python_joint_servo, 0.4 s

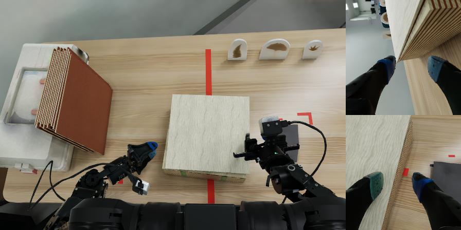R joints -8 45 -41 105 46 -27 -14, 267 -135 112, 72 19 -66, 16 -98 -11, 35. L joints 2 -39 31 52 55 42 -47, 241 152 81, 57 -78 -26, -14 22 -97, 43. Camera 1 5 928, 37 10 -92, 2 -99 -11
right.servo_j([-0.141, 0.779, -0.711, 1.838, 0.809, -0.474, -0.240])
right.gripper.move(0.035)
left.servo_j([0.038, -0.675, 0.549, 0.907, 0.960, 0.733, -0.817])
left.gripper.move(0.043)

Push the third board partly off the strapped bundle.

right.servo_j([-0.139, 0.711, -0.685, 1.813, 0.743, -0.438, -0.296])
right.gripper.move(0.034)
left.servo_j([0.054, -0.658, 0.501, 0.913, 0.978, 0.718, -0.833])
